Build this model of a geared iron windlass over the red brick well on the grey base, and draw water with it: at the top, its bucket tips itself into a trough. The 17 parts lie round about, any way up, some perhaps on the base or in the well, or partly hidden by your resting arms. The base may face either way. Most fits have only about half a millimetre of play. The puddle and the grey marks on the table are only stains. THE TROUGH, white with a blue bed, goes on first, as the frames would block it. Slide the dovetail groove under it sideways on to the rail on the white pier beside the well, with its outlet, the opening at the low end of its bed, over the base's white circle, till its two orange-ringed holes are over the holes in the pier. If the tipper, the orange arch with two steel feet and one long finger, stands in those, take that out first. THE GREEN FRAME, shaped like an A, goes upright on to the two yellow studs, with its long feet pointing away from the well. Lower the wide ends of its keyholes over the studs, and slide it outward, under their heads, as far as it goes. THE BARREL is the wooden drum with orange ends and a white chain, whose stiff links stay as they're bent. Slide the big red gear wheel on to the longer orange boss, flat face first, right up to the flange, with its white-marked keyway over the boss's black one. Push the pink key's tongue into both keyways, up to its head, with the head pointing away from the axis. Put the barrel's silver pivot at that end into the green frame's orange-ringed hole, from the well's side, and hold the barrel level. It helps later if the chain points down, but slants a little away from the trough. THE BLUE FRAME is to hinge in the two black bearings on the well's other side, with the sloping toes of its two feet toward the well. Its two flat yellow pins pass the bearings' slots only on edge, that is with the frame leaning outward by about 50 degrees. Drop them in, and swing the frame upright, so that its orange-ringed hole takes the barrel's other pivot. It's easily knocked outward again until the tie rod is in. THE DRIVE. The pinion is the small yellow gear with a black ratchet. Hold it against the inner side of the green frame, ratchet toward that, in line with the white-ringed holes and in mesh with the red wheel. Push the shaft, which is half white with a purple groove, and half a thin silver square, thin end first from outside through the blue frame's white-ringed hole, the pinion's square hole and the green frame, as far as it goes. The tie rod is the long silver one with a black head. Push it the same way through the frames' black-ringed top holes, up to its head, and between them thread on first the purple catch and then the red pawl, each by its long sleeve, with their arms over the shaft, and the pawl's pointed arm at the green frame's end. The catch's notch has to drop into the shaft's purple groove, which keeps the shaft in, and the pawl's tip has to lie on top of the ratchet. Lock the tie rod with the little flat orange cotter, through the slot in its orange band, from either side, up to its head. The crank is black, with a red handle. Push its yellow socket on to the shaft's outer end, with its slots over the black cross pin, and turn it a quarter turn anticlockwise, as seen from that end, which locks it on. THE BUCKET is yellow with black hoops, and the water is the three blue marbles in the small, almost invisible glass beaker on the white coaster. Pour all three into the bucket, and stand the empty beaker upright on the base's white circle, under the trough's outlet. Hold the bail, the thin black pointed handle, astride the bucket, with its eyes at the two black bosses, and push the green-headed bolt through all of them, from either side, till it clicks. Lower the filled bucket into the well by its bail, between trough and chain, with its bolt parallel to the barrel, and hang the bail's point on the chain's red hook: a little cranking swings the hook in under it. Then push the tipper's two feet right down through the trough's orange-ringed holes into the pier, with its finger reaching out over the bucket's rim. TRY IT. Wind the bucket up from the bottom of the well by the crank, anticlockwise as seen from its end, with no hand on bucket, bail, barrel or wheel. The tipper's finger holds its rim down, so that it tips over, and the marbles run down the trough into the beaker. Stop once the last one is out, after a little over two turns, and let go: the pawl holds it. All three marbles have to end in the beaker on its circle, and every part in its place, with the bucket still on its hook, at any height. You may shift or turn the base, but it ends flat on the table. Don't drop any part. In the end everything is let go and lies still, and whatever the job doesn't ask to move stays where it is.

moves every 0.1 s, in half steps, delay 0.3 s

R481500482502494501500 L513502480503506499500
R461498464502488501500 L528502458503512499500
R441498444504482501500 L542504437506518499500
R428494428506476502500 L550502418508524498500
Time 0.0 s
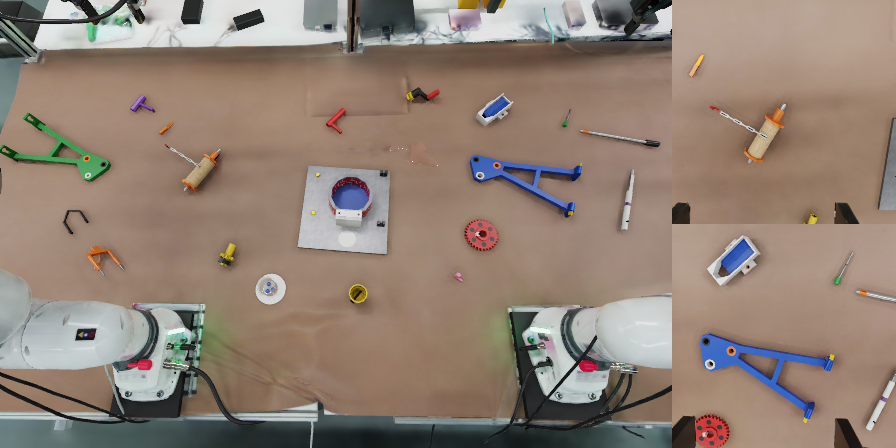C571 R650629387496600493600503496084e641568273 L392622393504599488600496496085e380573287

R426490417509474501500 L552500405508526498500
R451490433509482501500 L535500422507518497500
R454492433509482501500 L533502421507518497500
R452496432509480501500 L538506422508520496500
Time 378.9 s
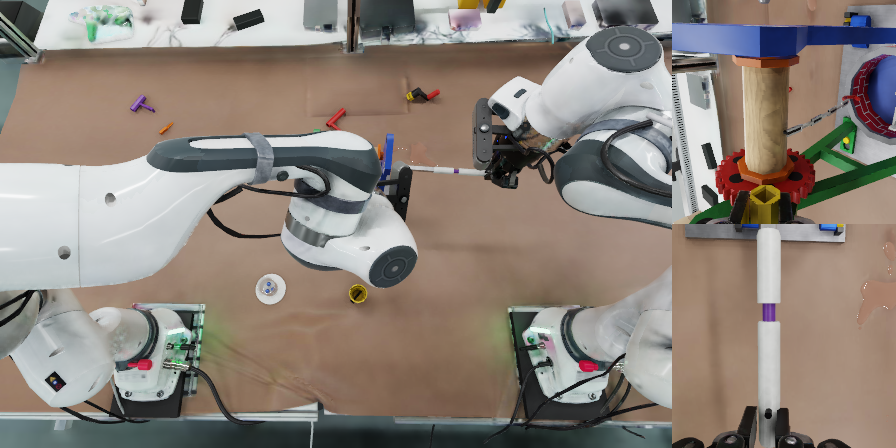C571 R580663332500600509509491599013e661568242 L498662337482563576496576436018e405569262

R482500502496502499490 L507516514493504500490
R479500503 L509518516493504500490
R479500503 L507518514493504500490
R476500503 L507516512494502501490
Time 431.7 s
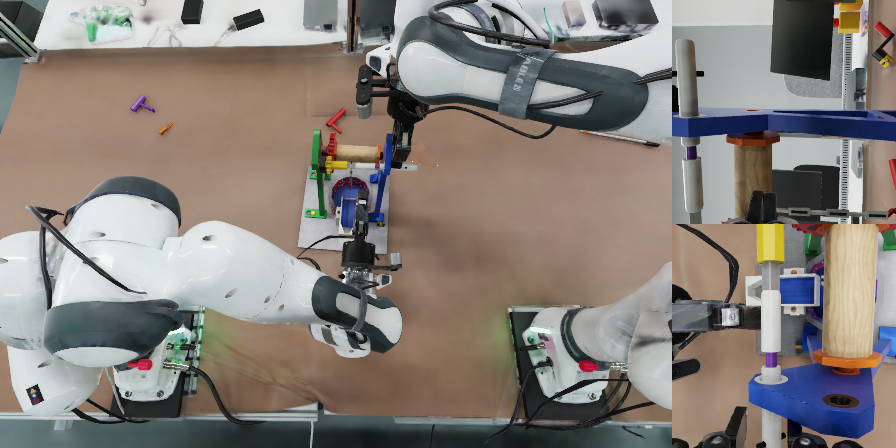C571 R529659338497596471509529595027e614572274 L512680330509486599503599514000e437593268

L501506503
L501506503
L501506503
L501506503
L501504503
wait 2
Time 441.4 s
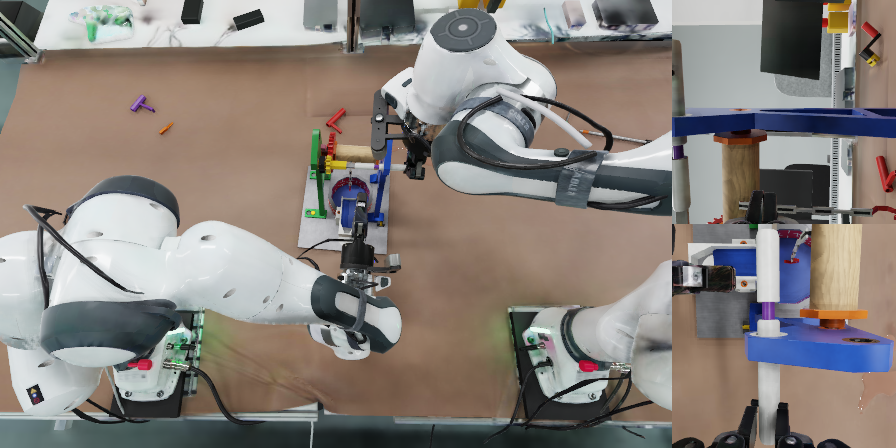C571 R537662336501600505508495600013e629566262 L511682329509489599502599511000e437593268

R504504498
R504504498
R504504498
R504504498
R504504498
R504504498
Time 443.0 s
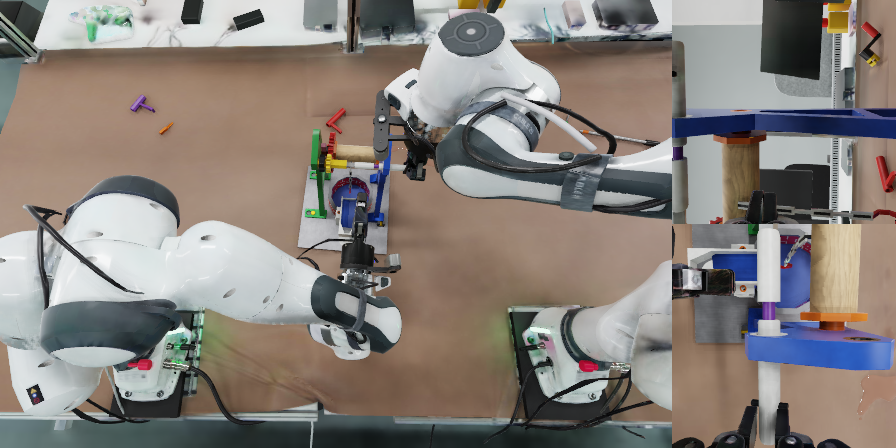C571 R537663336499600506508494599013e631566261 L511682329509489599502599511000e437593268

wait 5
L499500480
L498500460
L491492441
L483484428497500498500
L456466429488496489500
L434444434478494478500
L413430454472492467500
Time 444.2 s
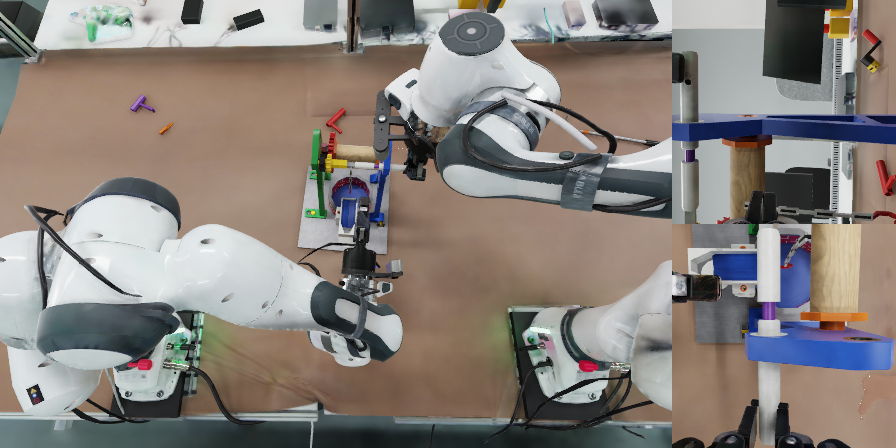C571 R537663336499600506509494599013e631566261 L513681325510489599503599511000e436592267

L404424472466492461500
L397434491461492457500
L395444502461492457500
L393454505462492456530
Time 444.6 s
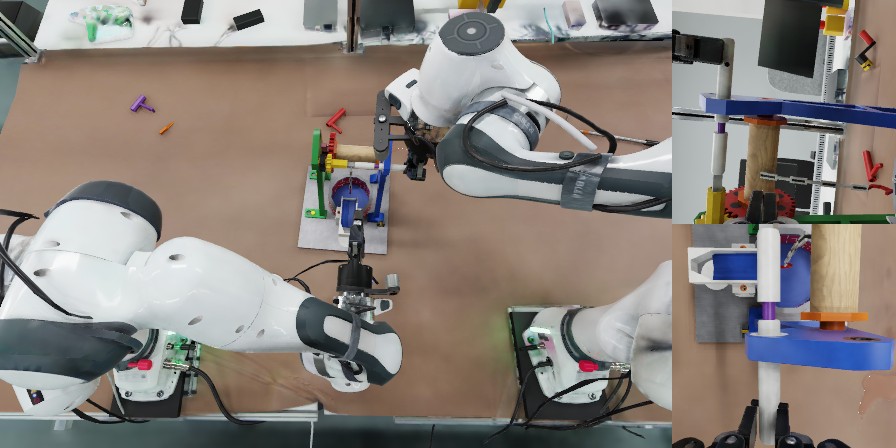C571 R537663336499600506509494599013e631566261 L508676315507497600512599502000e430585263

L394460504462492456530
L395466502463492454529
L397468503463492454517
L420474502473494465505
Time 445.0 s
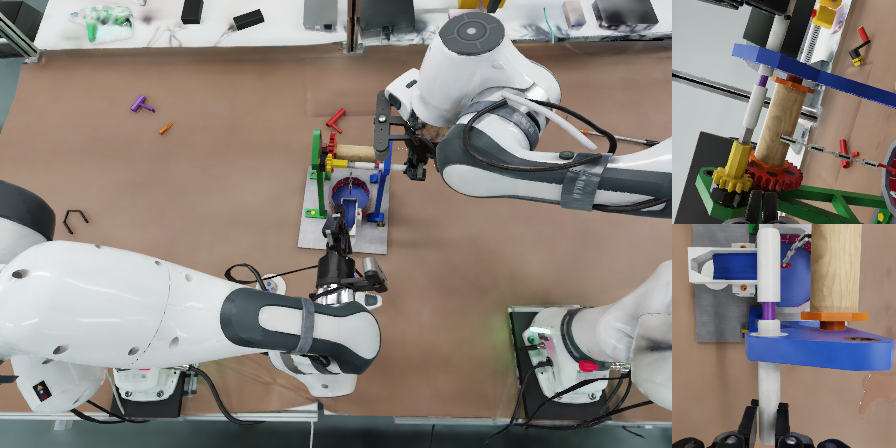C571 R537663336499600506509494599013e631566261 L498668315504513599529595487001e413572257

L424480502475492466500
L432488500475492466500
L438496499473492468500
L451498498479492474500
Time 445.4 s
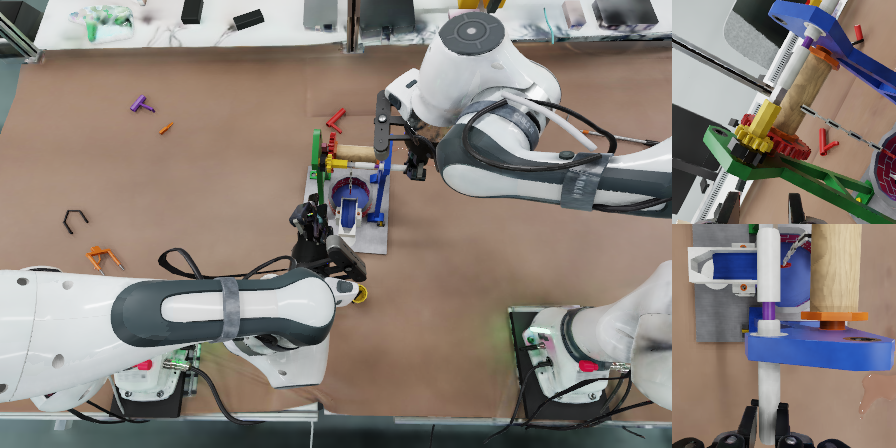C571 R538663336499600506509494599013e631566261 L486663317506529596547583472031e391565245

L456502497481492478500
L463508494483494479500
L467514495483494479500
L469514496483494479500
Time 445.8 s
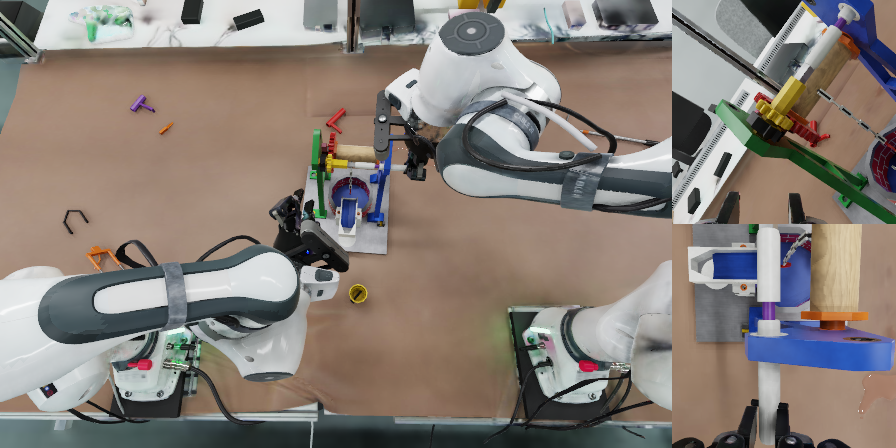C571 R538663336499600506509494599013e631566261 L479661319508536593556575466031e381564239

L469512496485492480500
L471510497485494480500
L472508496485494480500
L476506493485494483500
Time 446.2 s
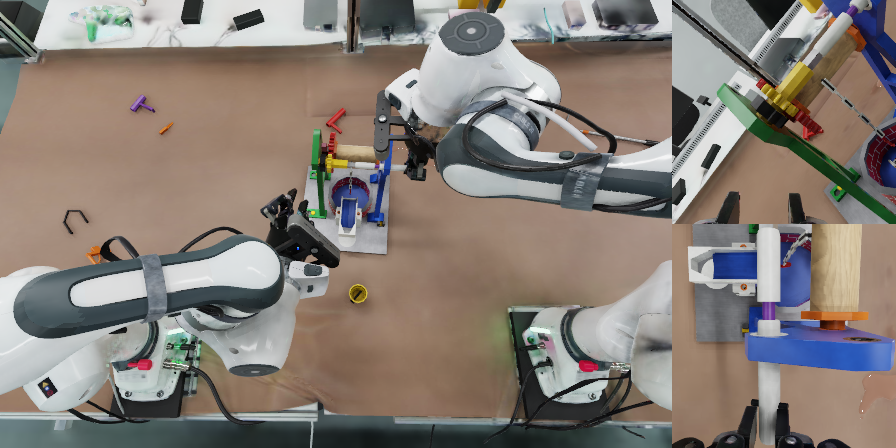C571 R538663336499600506509494599013e631566261 L476663319509540591561570463031e377564237

L481500492488494485500
L485498490492494487500
L489500491492496490500
L489500491492496490500
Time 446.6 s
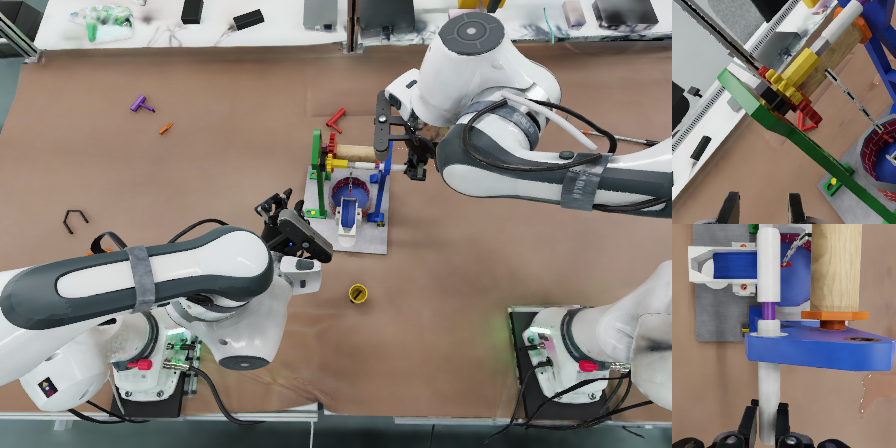C571 R538663336499600506509494599013e631566261 L474664320510543590564566461031e375565236

L491502489492496490500
L491500489492496490500
L492500490492496490500
L492500490492496490500
L492500490492496490500
L492500490492496490500
L492500490492496490500
L491498492494496491500
L492496494496498492500
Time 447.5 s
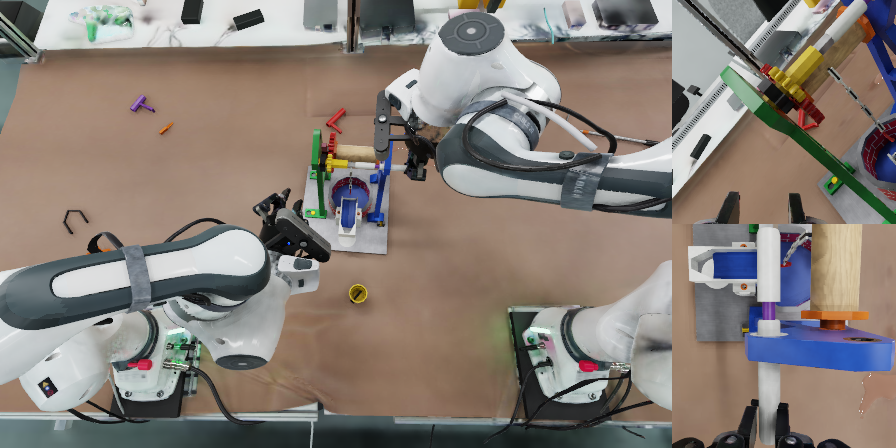C571 R538663336499600506509494599013e631566261 L473664320510544589565565461031e374565235

L493498496
L496500495
L498502496
L501502496
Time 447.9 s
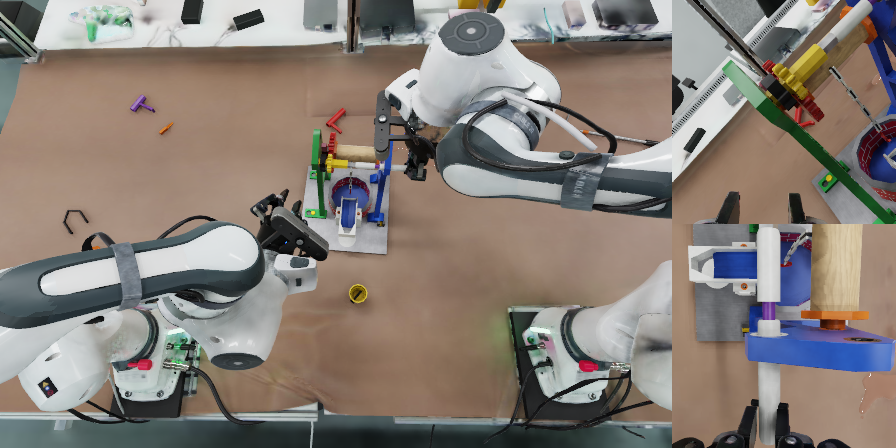C571 R538663336499600506509495599013e631566261 L472664319510546588567562460031e372565234

L501502496
L501502496
L501502496
L501502496
L501502496
L502502497
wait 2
R497500501497500501490
R497500501494500501490
R496500502493500500490
R498500503493500500490
R497500505493500500490
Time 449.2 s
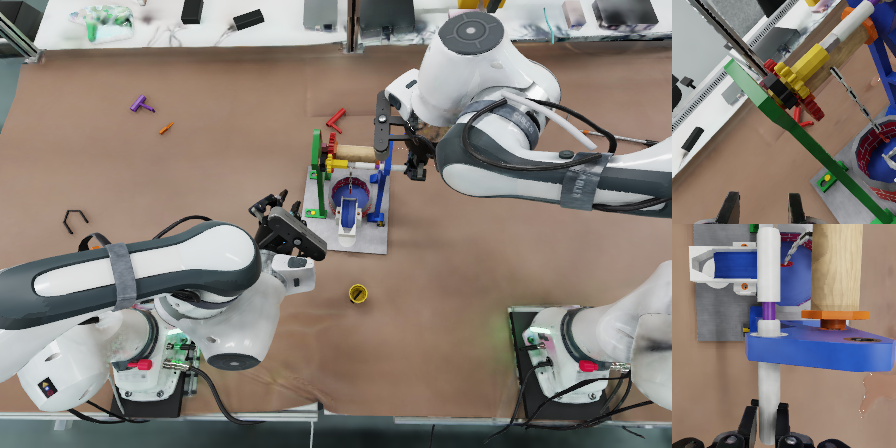C571 R538663335499600505509495600013e630566261 L472664319511546588568561459031e371565234

R498500503492500502490
R498502503492500502490
R498502503492500502490
R498502503492500502490
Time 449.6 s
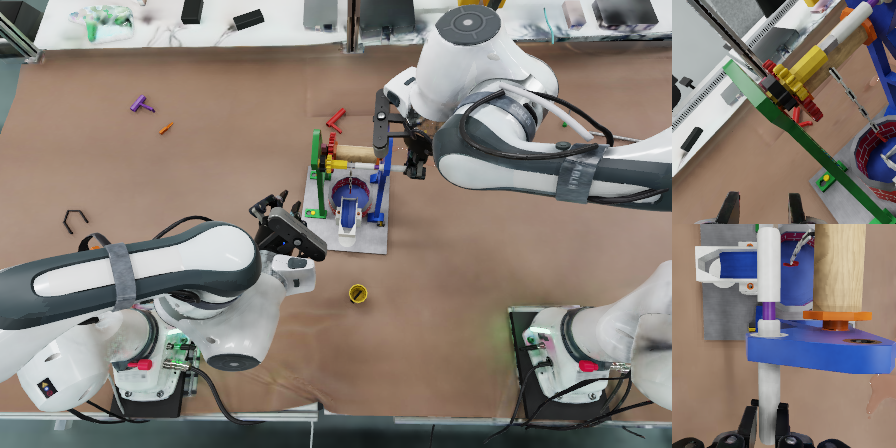C571 R537663335500600501509499600013e629566262 L472664319511546588568561459031e371565234

R498502503493500500490
R498502503493500500490
R498502503493500500490
R498502503492500502490
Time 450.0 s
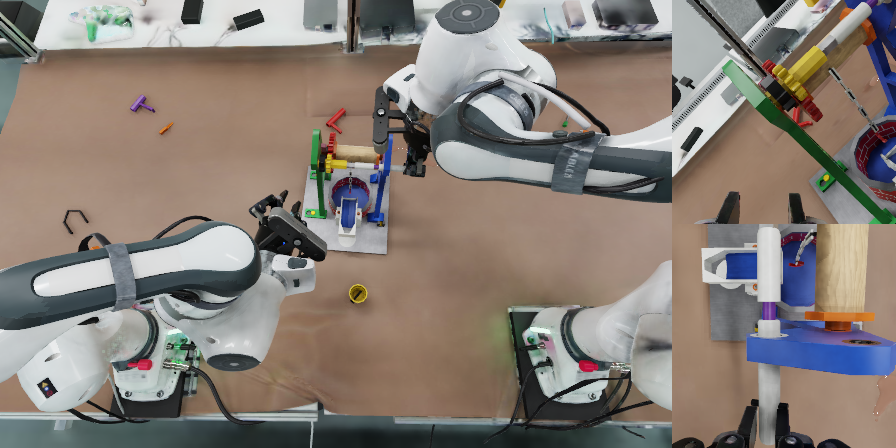C571 R537663335499600497509503600013e628566263 L472664319511546588568561459031e371565234

R498502503492500502490
R501502503492500502490
R501502503492500502490
R501502503493500500490
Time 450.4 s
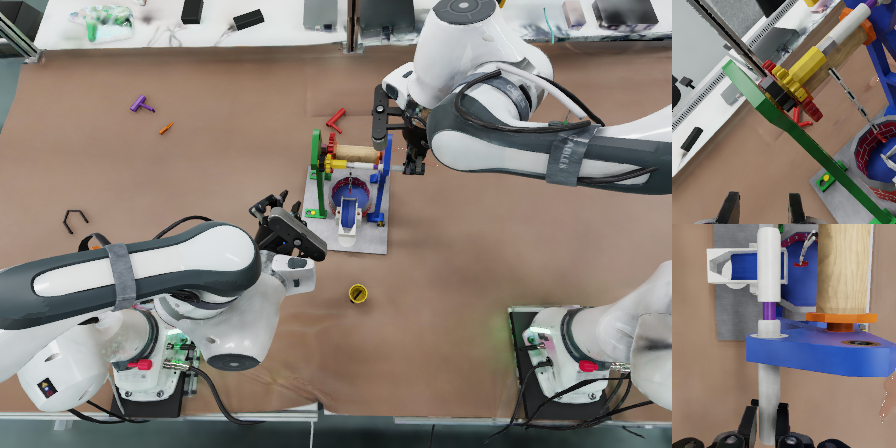C571 R537663335499600494509506599013e627567264 L472664319511546588568561459031e371565234

R498502503493500500490
R498502503493500500490
R498502503492500502490
R498504503492500502490
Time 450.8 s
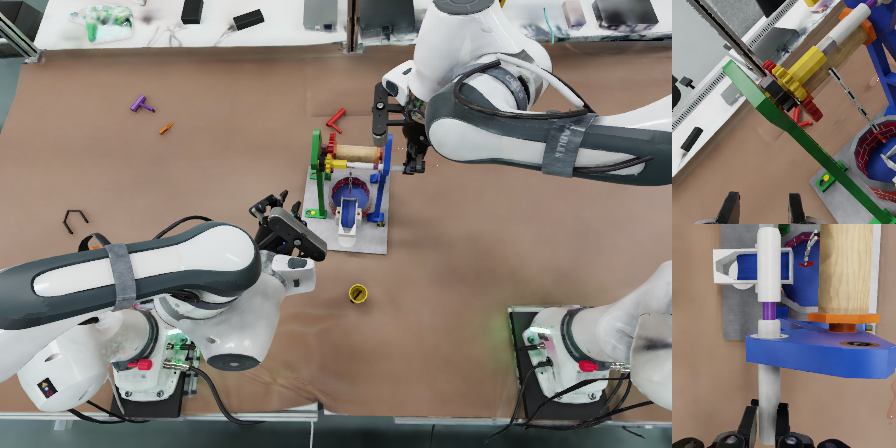C571 R537663335499600490509510599013e626567265 L472664319511546588568561459031e371565234

R498504503492500502490
R498502503493500500490
R498502503493500500490
R498502503493500500490
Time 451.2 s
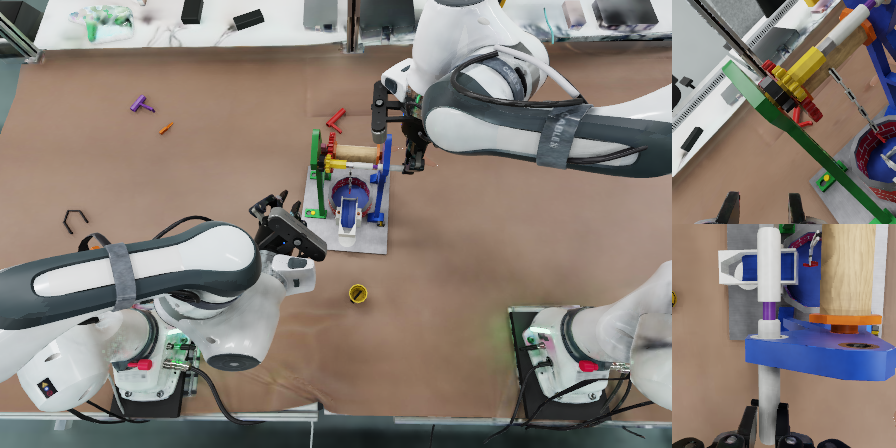C571 R537663335499599487509513599013e624567266 L472664319511546588568561459031e371565234

R498504503494502501490
R498504503494502501490
R499504502494502501490
R499502502492500502490
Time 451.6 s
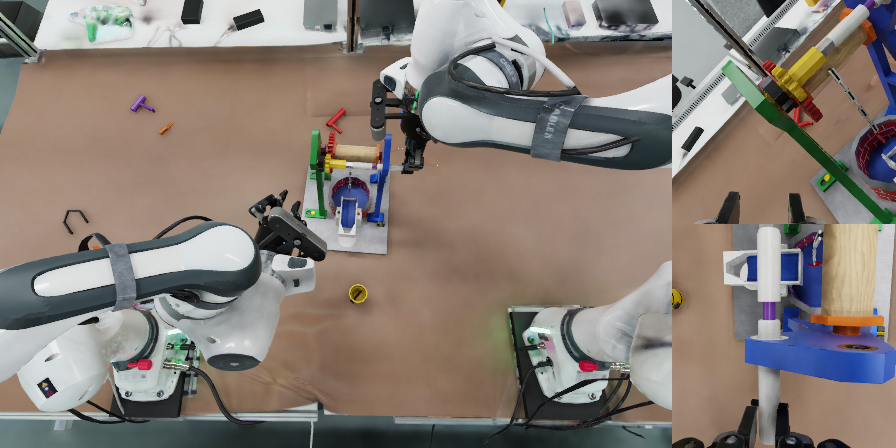C571 R536662335499599483509517598013e623568267 L472664319511546588568561459031e371565234

R499502502492500502490
R498502503492500502490
R496502502493500500490
R495502504494500501490
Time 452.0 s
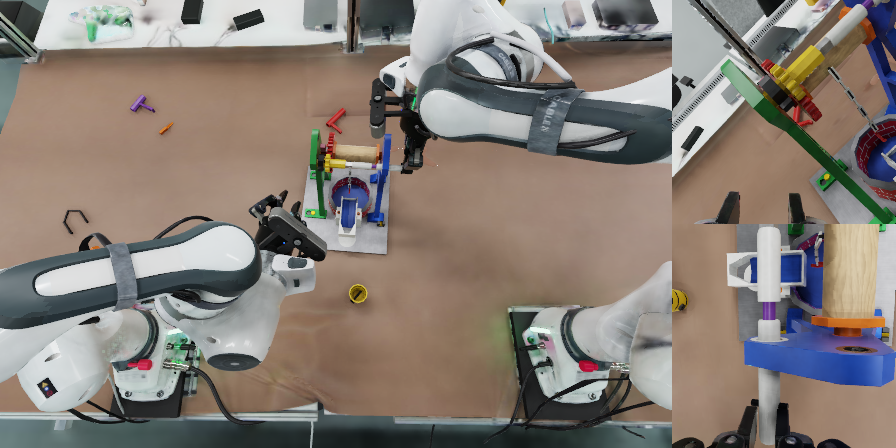C571 R536663336499598481509519598013e622568268 L472664319511546588568561459031e371565234

R493502503494500501490
R493504503493500503490
R493502503492500502490
R493502503494500501490
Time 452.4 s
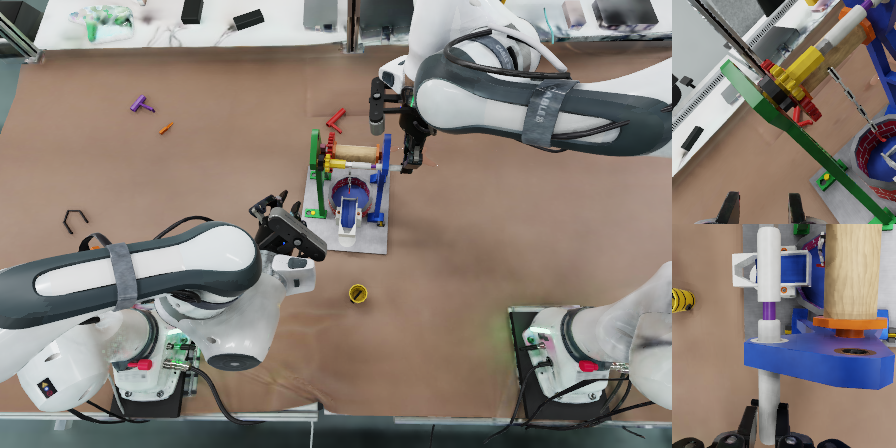C571 R536662336499597478509522597013e620569269 L472664319511546588568561459031e371565234

R495502504
R496504502
R498504503
R499504502
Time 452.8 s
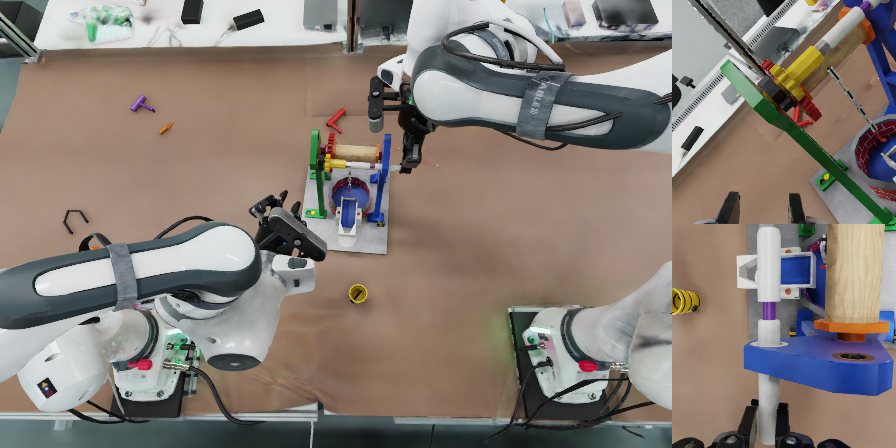C571 R535662336498597475509525596013e619569270 L472664319511546588568561459031e371565234

R499504502
R499504502
R499504502
R499504502
R499504502
R499502502
R499504502
R499504502
R498502503496500502490
R498502503
R496502502493500503490
R496502502492500502490
R495502504492500502490
R495502504492500502490
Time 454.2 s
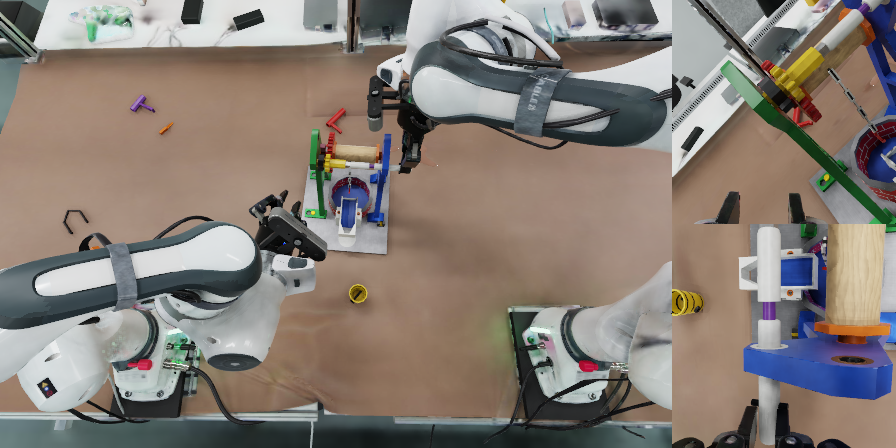C571 R535662336498596473509527596013e619570271 L472664319511546588568561459031e371565234

R493502503493500500490
R493502503493500500490
R493502503493500500490
R495502504492500502490
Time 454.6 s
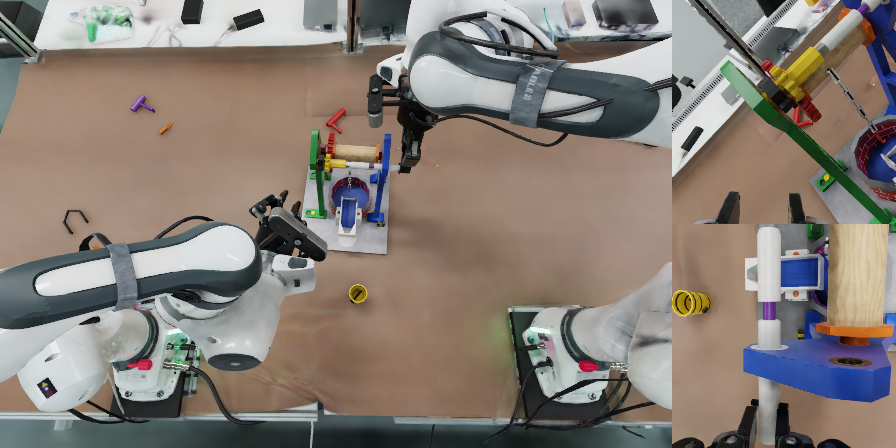C571 R535662336497595470509530595013e617570272 L472664319511546588568561459031e371565234

R496502502492500502490
R496502502492500502490
R495502504493500500490
R495502504493500500490
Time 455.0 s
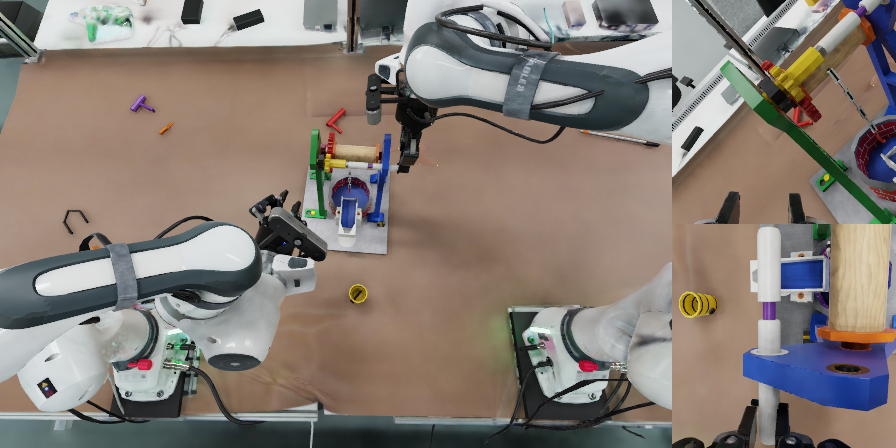C571 R534662336497594466509534594013e616571274 L472664319511546588568561459031e371565234

R495502504493500500490
R495502504493500500490
R496502502493500500490
R498502503493500500490
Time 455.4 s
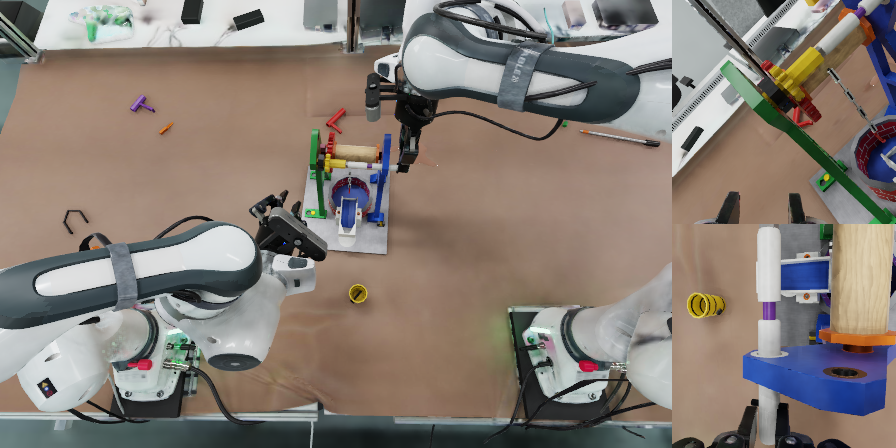C571 R533662336497593462508538592013e614572275 L472664319511546588568561459031e371565234

R498502503492500502490
R498502503492500502490
R498502503492500502490
R496502502493500500490
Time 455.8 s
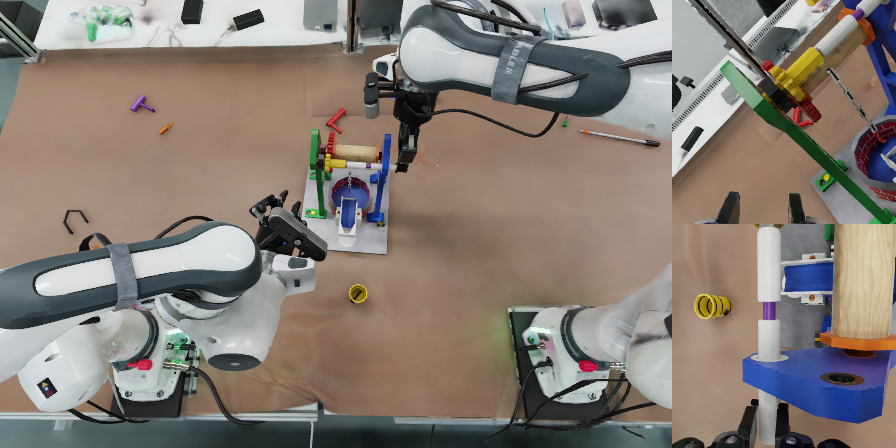C571 R533662336497591459508541591013e613573277 L472664319511546588568561459031e371565234

R496502502493500500490
R496502502494500501490
R496502502493500500490
R496502502493500500490
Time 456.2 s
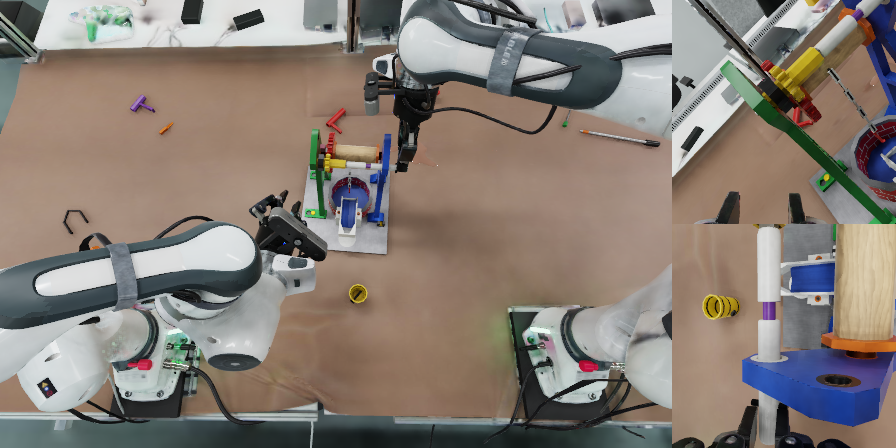C571 R533662336496589455508545589013e611575278 L472664319511546588568561459031e371565234

R496502502493500500490
R496502502493500500490
R496502502492502502490
R496502502492502502490
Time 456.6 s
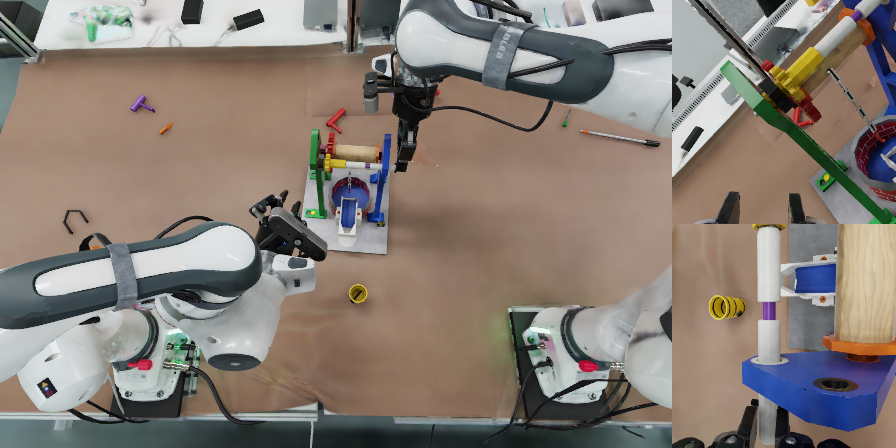C571 R532662336496588452508548587013e610576280 L472664319511546588568561459031e371565234

R496502502490500501490
R496502502487500501490
R496502502487500501490
R496502502487500501490
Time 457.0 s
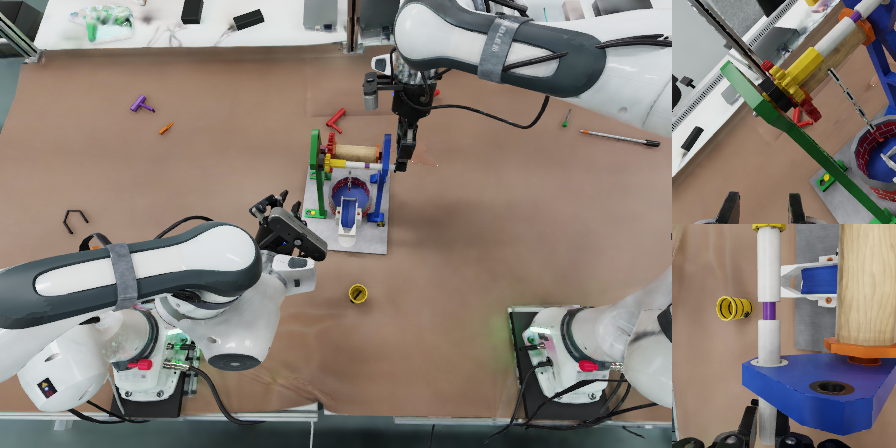C571 R532663336495586449508552585013e609577282 L472664319511546588568561459031e371565234

R496502502487500501490
R496502502487500501490
R496502502487500501490
R496502502487500501490
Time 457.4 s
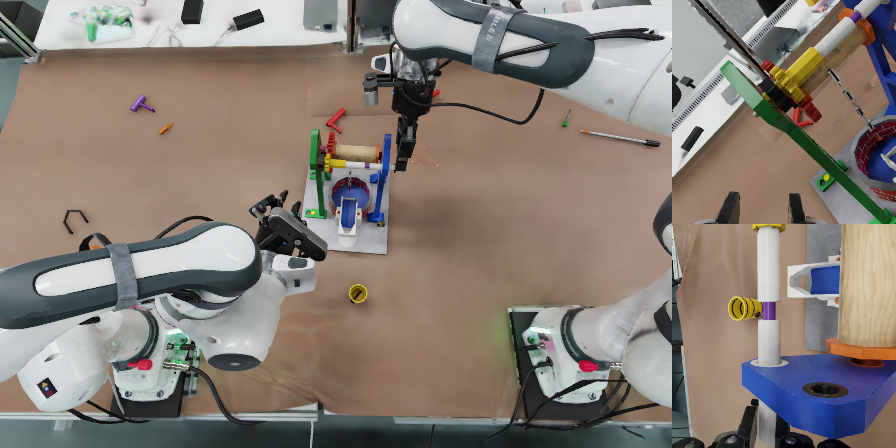C571 R532663336495582443507557582013e607579285 L472664319511546588568561459031e371565234

R498502503487500501490
R498502503486500500490
R501502503486500500490
R501502503486500500490
